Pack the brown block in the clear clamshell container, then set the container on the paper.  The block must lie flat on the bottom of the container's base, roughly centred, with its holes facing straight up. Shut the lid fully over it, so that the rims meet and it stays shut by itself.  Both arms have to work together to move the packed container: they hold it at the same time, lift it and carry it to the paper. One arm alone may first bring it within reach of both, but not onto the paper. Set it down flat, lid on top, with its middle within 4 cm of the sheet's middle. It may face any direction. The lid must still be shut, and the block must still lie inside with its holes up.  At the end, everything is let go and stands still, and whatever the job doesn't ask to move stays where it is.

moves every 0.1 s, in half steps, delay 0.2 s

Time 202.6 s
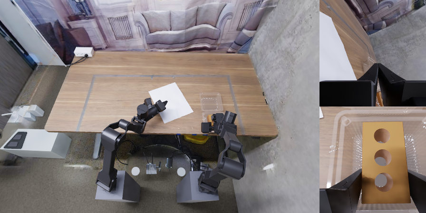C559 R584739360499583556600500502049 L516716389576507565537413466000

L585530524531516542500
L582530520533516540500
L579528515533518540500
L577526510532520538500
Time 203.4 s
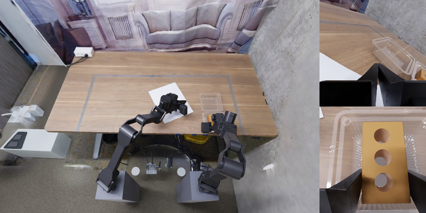C559 R584739360499583556600500502049 L547728396583525549555464425000

L544518495520514521500
L535516495518512516500
L525510495513508511500
L516506497506506506500
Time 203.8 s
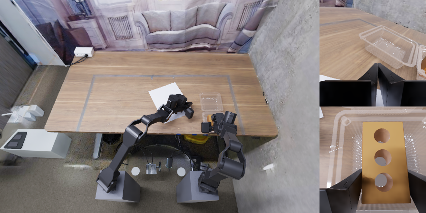C559 R584739360499583556600500502049 L556732395585530544550483415000

L507502498
hold
hold
hold
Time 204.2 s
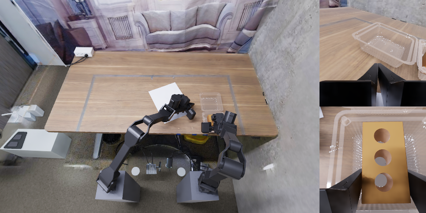C559 R584739360499583556600500502049 L557733394585531543548487413000

R499504497
hold
L509506505
R499502497 L517510512
L522512516
L525512514
L524512516502502501500
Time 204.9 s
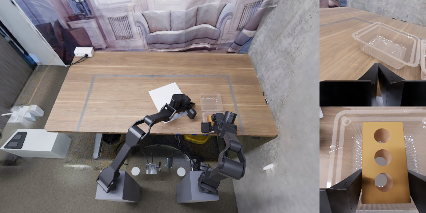C559 R584739360499583556600500502049 L560734396585531542548487413000

L522512518
L517508514
L521506507
L526504504500502500500
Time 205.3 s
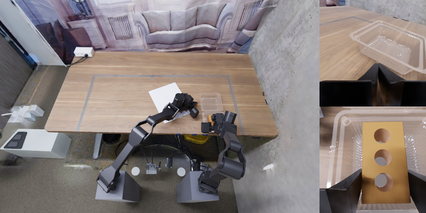C559 R584739360499583556600500502049 L564737399585531542547488413000

L528504505500504500500
L522500505
L518498502
L510484501
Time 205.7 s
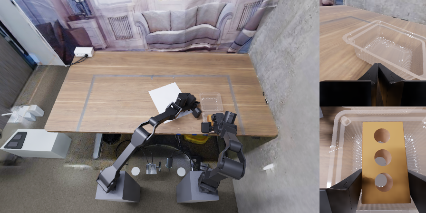C559 R584739360499583556600500502049 L569738400586531541546488412000

L504468499
L502458494491498495500
L502450492482496490500
L503452484475496487500
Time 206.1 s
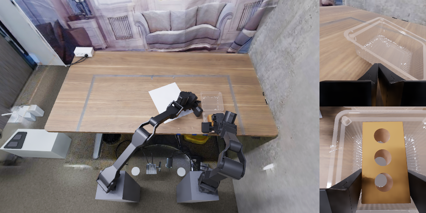C559 R584739360499583556600500502049 L570734400586532541546487412000

L503452478473494487500
L503454472471494486500
L505458466471496486500
L505462459471496486500
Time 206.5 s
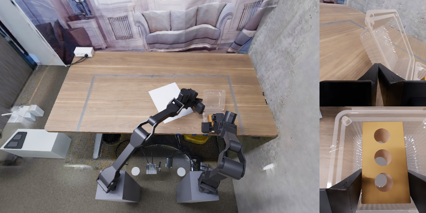C559 R584739360499583556600500502049 L571725397586532539549466420000

L504466455471496486500
L503476459474498489500
L503486465480498491500
L504488468484498492500
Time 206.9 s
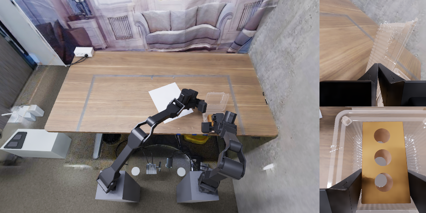C559 R584739360499583556600500502049 L571719390587532537549449429000

L505488472485500493500
L503494472485500493500
L504496468484500492500
L505496466482498492500
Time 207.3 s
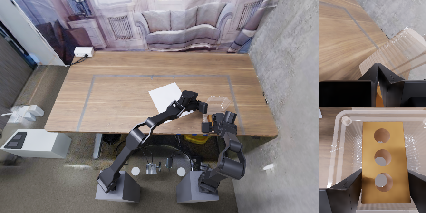C559 R584739360499583556600500502049 L571717385588532535547439437000

L506496468484500492500
L490484478493498496500
L471476491
L451462495500496500500
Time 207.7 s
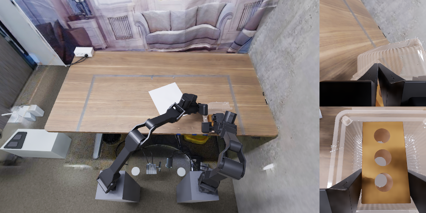C559 R584739360499583556600500502049 L571716379589532533545430445000

L435460500500492500500
L430456500500490500500
L431456498500490500500
L458474499
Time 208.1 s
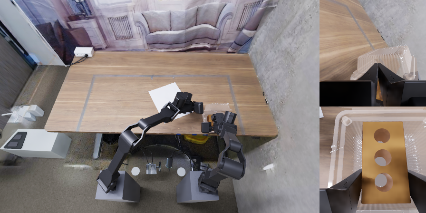C559 R584739360499583556600500502049 L560708378588531536547430446000

L485492499
hold
hold
hold
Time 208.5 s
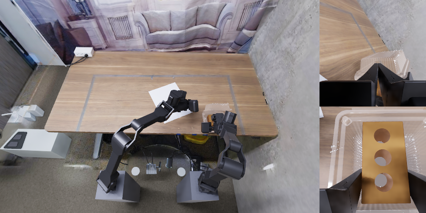C559 R584739360499583556600500502049 L555704378587531539549430448000

hold
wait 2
R501500498500500500518
R501498498500500500518
R501462473500502500518
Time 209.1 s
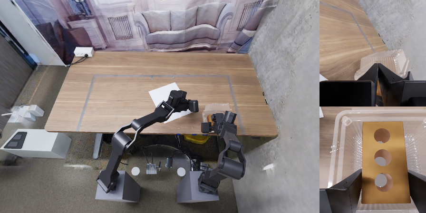C559 R584739360499583556600500502049 L555704378587531539549430448000

R502424450
R507396460
R507390479
R510382501
